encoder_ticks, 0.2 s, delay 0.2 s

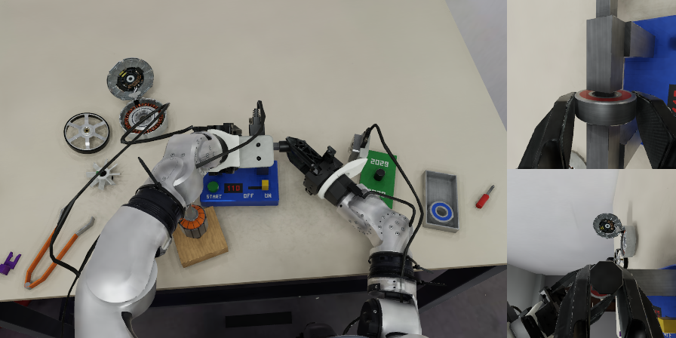R joints -28 -7 -31 25 86 51 -1, 414 -126 103, 88 47 1, 1 1 -100, 19. L joints -89 17 -89 53 -27 7 -37, 434 -37 104, 44 -46 -77, -80 19 -57, 42. Camera 60 31 687, 48 -12 -87, -25 -97 0
1733,1970,1700,2332,3024,2633,2039,19,1038,2242,1040,2646,1739,2127,1630,42

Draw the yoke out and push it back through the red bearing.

1730,2003,1715,2316,3005,2604,2035,15,1038,2242,1040,2646,1739,2127,1630,0
